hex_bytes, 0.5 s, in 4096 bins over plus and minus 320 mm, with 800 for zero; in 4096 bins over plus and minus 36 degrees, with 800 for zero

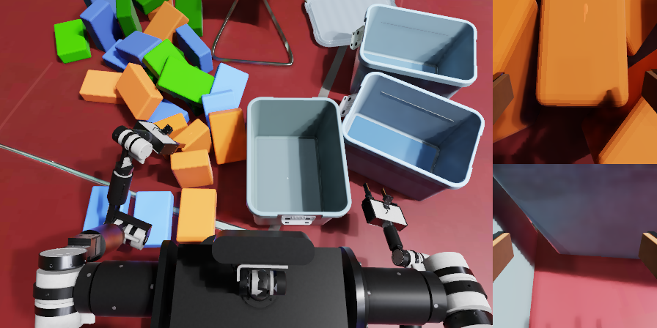R 498 1210 436, -1 36 93, 93 35 -13, 74. L -271 1146 616, 37 84 40, 74 -2 -67, 74. Camera 1406, 0 91 41, 100 0 0

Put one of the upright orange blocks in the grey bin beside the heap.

80080080080080080000082E8188467D986E872000
